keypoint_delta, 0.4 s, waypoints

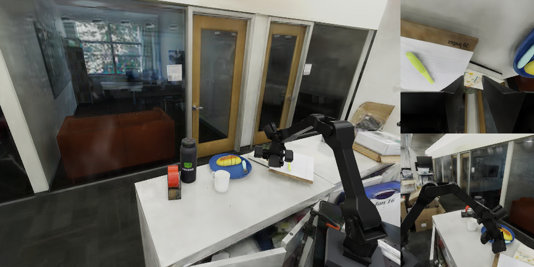R 397 536 915, 15 81 56, -97 0 25, 28. Camera 622, 1 39 92, 100 -3 0

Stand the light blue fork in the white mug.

R373498521489526458478529446
